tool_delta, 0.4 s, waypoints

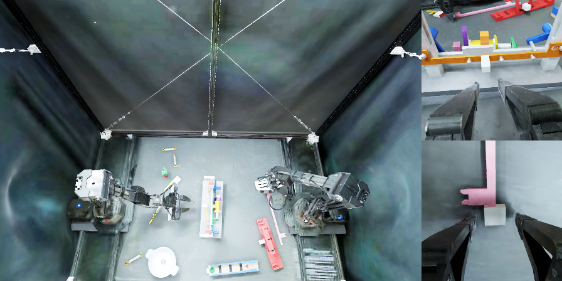R 315 1225 335, 3 99 -10, -98 1 -19, 44. L -56 1157 240, 96 28 -3, -5 9 -99, 20. Camera 1244, 2 89 45, 100 -2 0

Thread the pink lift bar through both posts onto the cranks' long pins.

R500500505500500500499 L500500500500500500499
